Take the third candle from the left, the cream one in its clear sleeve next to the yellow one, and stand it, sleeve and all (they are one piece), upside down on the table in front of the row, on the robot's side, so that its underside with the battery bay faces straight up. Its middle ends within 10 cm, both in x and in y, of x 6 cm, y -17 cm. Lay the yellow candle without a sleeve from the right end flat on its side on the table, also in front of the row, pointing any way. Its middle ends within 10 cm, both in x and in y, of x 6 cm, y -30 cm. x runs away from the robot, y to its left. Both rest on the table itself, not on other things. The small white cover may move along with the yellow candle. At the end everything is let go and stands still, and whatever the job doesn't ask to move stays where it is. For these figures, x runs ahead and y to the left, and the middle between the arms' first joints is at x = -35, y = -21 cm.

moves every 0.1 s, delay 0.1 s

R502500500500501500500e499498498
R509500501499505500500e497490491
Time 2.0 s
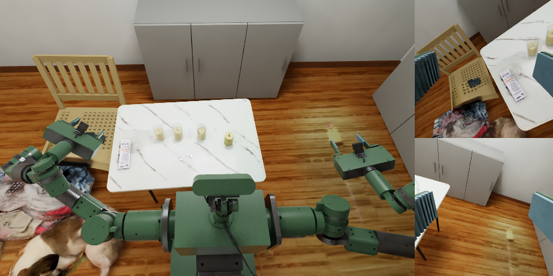C559 R628696368496538592595473515086e701705277 L394694379499559581585543470086e334703340

R516499502498510500500e493478483
R523500502498514500500e489466477
R528498503498517498500e484457474
R530494503498519496500e478443476
R531491504498520494500e471432480
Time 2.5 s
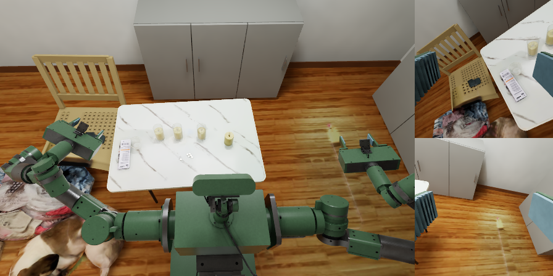C559 R639695370517541590596473494086e696689269 L394694379499559581585543470086e334703340

R528487507499520492500e464423488
R523483511500519489500e455414500
R513480517500516486500e447412515
R502478524501512484500e438413530
R489482533502507482500e432420545
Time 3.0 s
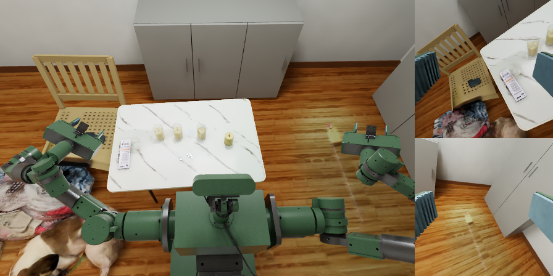C559 R650686377553533578583458463086e673648269 L394694379499559581585543470086e334703340

R475489541501502481500e425428560
R461499548500496482500e422442571
R449511552499491484500e419458578
R438525552498487486500e418474582
R430540548496483488500e417489583
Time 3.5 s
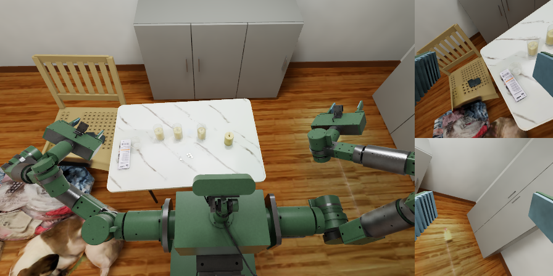C559 R630685401556513582569437464086e633617301 L394694379499559581585543470086e334703340

R425554541494481490500e420504579
R424562531492481494500e425515572
R427567520491481497500e433524561
R434566510491483498500e440528551
R443562501491485499500e450529541
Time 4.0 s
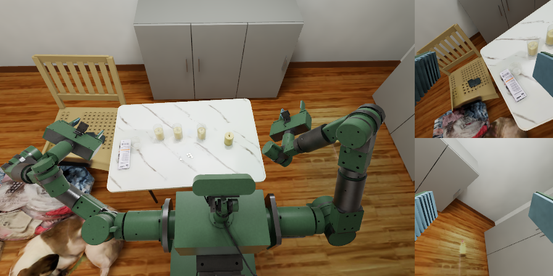C559 R590714418527518594568427495086e594621338 L394694379499559581585543470086e334703340

R454551496492488501500e461525529
R466539494494491501500e471519518
R481522495497495500500e482512510
R493509497e494504503
R499502499
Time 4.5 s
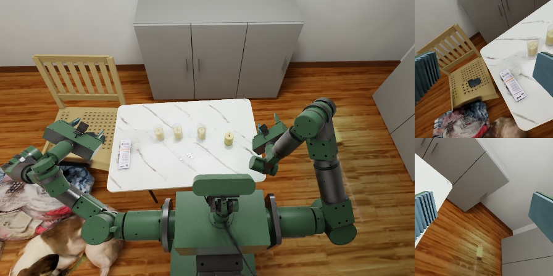C559 R572735416511529595568428514086e577632351 L394694379499559581585543470086e334703340

hold
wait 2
R496502500499498501500e502500501
R485508504499496502500e502506509
R470515508499494504500e500515521
R456523511498491506500e500524530
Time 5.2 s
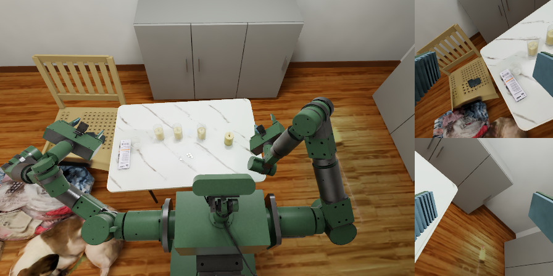C559 R566737417506530595569429518086e576635354 L394694379499559581585543470086e334703340

R446529512498489509500e501533538
R437533510499488511500e501542543
R432535508499488513500e500551546
R430535506499489516500e501558544
R431535505499491518500e502567542
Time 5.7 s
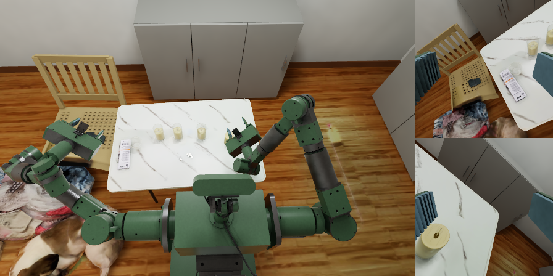C559 R533753422480530593576445534086e576656374 L394694379499559581585543470086e334703340

R436534503500493518500e502574538
R443531501500496519500e502579531
R452530500500499519500e502581524
R462528501501501518500e501582515
R472529500502504517500e501581508
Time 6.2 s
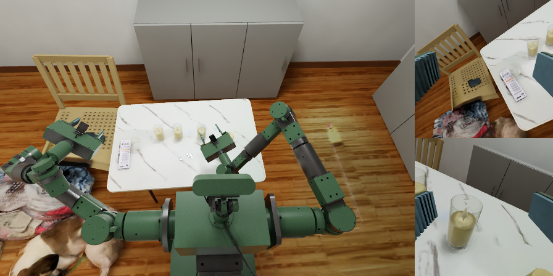C559 R502768423463519591588474541086e577695391 L394694379499559581585543470086e334703340

R482528499502506515500e500577500
R489529497501506512500e501571495
R495528496501507510500e502563491
R500525496501507508500e501554488
R502521495501506506500e501542488
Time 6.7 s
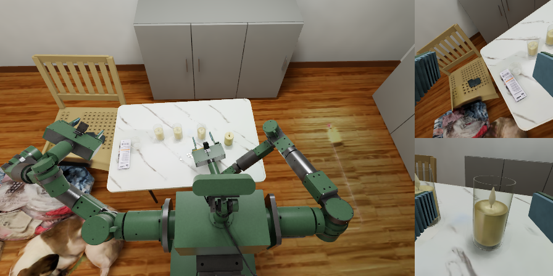C559 R495782423471508595595495529086e577732390 L394694379499559581585543470086e334703340

R502516496501504504500e500530490
R501509496500502502500e500517494
R500503497e500506498
hold
hold
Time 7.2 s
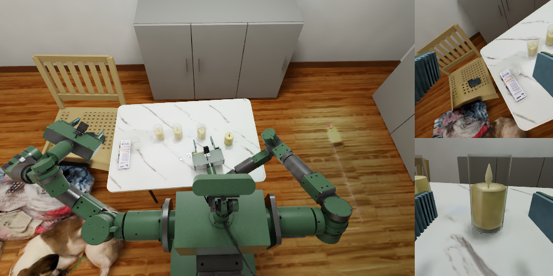C559 R496787422476506597597500524086e578744387 L394694379499559581585543470086e334703340

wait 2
R499502506
R498505511
R499504509
R500504509e507510498
R499505511e508512497
R500506510
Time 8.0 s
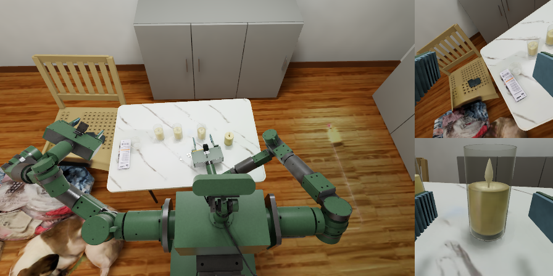C559 R495789427476505597597500524086e579746387 L394694379499559581585543470086e334703340

R500504509
R499503508
R499503508
R499503507e505509498
R500503506e506510497
